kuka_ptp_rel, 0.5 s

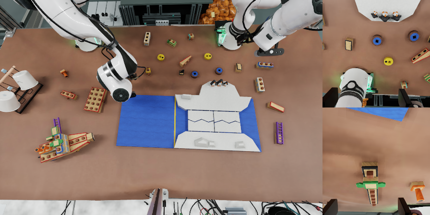R joints 19 33 18 -106 8 97 21, 313 -214 81, -69 -16 -71, 23 -97 0, 89. L joints -5 -21 -9 -127 -7 83 -13, 312 417 354, -41 0 -91, 2 -100 -1, 89. Camera 826 30 936, -33 -2 -94, 0 100 -2

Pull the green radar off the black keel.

R: PTP_REL {A1 0.40, A2 -0.24, A3 0.29, A4 -6.32, A5 0.55, A6 6.15, A7 -0.44}
